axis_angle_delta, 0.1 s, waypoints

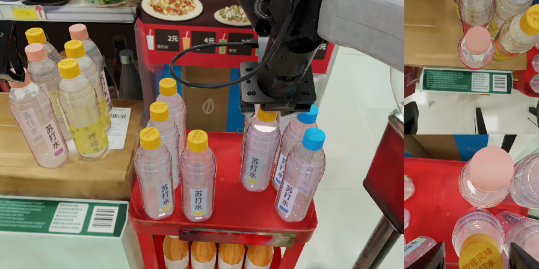R 341 -112 193, 39 0 -92, 1 -100 0, 52. L 281 278 306, 47 -1 -88, 1 -100 1, 98. Camera -85 1 551, 72 -2 -70, -1 -100 1

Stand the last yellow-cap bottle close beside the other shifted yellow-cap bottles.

right position: 0.0 0.0 0.0; rotation: -0.68 -0.63 -0.38 0.5; gripper: 1.8
left position: 0.0 0.0 0.0; gripper: 9.8
